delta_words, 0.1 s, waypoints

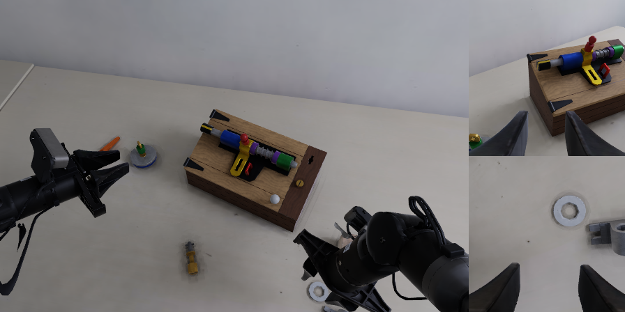R 142 601 185, -23 97 6, 71 21 -67, 44. L -209 523 374, 76 24 61, 62 1 -78, 29. Camera 697, 0 80 60, 100 0 0

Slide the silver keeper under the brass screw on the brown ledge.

R right 46 down 17 near 36 tipnear 1 ccw 13 tipright 13 open 1 L right 0 ccw 1 close 1
